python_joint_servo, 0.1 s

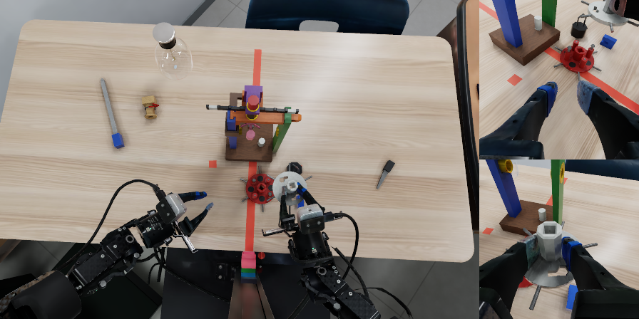R joints -17 31 -46 88 30 -26 27, 233 -88 106, 93 26 -27, 27 -96 0, 22. L joints 6 -51 51 81 -26 -15 -29, 197 91 84, 54 -76 -37, -79 -61 10, 21. Camera 143 19 762, 22 1 -98, 6 -100 0
right.servo_j([-0.304, 0.545, -0.806, 1.532, 0.515, -0.453, 0.480])
right.gripper.move(0.022)
left.servo_j([0.112, -0.898, 0.882, 1.420, -0.453, -0.259, -0.498])
left.gripper.move(0.021)

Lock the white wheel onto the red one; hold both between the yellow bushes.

right.servo_j([-0.234, 0.424, -0.849, 1.436, 0.422, -0.414, 0.445])
right.gripper.move(0.000)
left.servo_j([0.056, -0.758, 0.953, 1.325, -0.394, -0.282, -0.406])
left.gripper.move(0.005)
